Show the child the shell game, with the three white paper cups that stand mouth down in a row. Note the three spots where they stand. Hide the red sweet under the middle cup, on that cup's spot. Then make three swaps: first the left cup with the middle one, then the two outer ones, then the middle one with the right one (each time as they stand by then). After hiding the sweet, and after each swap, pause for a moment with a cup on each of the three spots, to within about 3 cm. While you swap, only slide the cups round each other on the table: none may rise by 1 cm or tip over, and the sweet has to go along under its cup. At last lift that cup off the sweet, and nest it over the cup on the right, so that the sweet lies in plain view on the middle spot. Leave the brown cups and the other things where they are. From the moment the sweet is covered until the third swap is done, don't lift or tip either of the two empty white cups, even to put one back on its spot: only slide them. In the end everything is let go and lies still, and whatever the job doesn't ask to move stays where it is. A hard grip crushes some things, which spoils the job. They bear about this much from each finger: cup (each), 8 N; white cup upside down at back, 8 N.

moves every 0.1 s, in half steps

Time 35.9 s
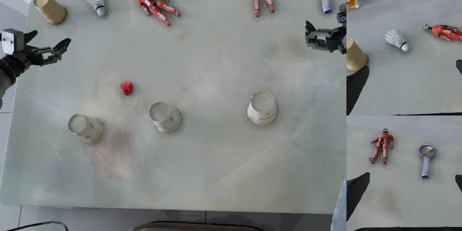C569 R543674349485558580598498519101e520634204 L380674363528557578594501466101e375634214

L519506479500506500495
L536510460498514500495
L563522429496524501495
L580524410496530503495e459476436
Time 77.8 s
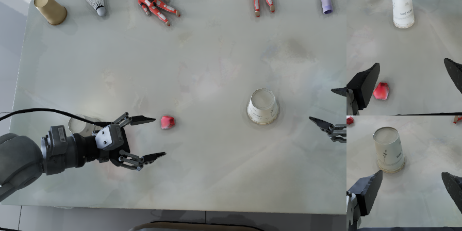C569 R534684302440562551565501576074e572593186 L448681290574563524530501405078e328603216

L421496464e456434465
L439498474
L469496487
L491500495
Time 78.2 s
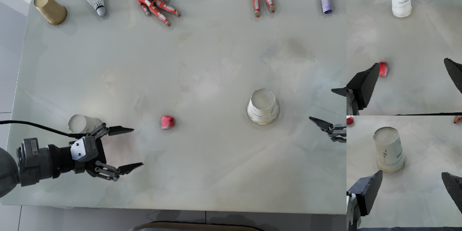C569 R534684302440562551565501576074e572593186 L437681286574563523530501405078e322593212

L504498497
L504498497
L504498497
L504498497
L502498500
hold
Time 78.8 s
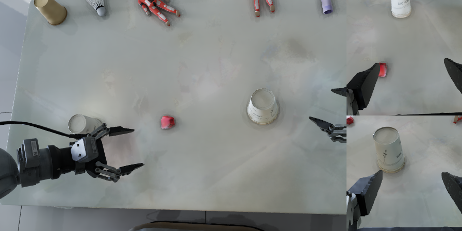C569 R534684302440562551565501576074e572593186 L438681286574563523530500405078e322593212

hold
hold
hold
hold
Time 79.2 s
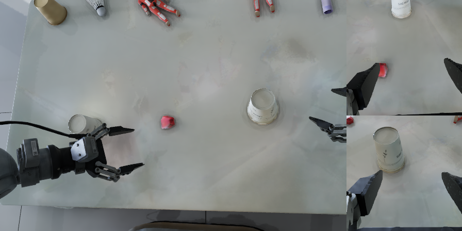C569 R534684302440562551565501576074e572593186 L438681286574563524530501405078e322593212

hold
hold
hold
hold
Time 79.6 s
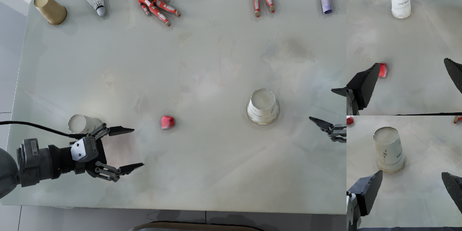C569 R534684302440562551565501576074e572593186 L438681286574563524530501405078e322593212

hold
hold
hold
hold
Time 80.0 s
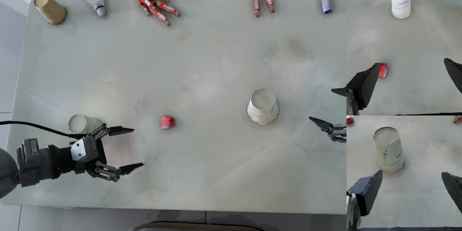C569 R534684302440562551565501576074e572593186 L438681286574563524530501405078e322593212

done
